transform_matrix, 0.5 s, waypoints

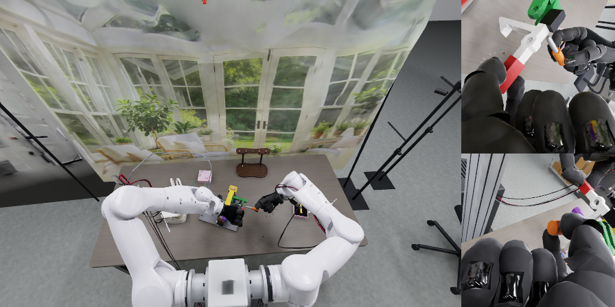R 366 -155 259, -37 92 14, 10 -11 99, 12, tips -12 -139 203, -1 -149 192, -10 -118 108, 4 -116 106, 15 -113 97. L 319 -49 278, 30 -8 -95, -34 -94 -2, 13, tips -8 146 195, -1 153 180, -8 128 111, 4 125 96, 20 119 86. Camera -103 -8 1268, 65 -3 -76, -5 -100 -1
right matrix: -0.923 0.098 -0.372 0.366 -0.382 -0.106 0.918 -0.155 0.050 0.990 0.135 0.259; gripper: 0.012; thumb: -0.012 -0.139 0.203; index: -0.001 -0.149 0.192; middle: -0.010 -0.118 0.108; ring: 0.004 -0.116 0.106; little: 0.015 -0.113 0.097
left matrix: 0.892 -0.340 0.298 0.319 -0.331 -0.940 -0.084 -0.049 0.309 -0.024 -0.951 0.278; gripper: 0.013; thumb: -0.008 0.146 0.195; index: -0.001 0.153 0.180; middle: -0.008 0.128 0.111; ring: 0.004 0.125 0.096; little: 0.020 0.119 0.086

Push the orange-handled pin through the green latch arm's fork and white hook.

right matrix: -0.922 0.092 -0.376 0.369 -0.385 -0.111 0.916 -0.148 0.043 0.990 0.138 0.259; gripper: 0.000; ring: 0.004 -0.116 0.107; little: 0.015 -0.113 0.096
left matrix: 0.892 -0.339 0.298 0.320 -0.329 -0.941 -0.082 -0.048 0.308 -0.025 -0.951 0.278; gripper: 0.000; index: -0.001 0.154 0.180
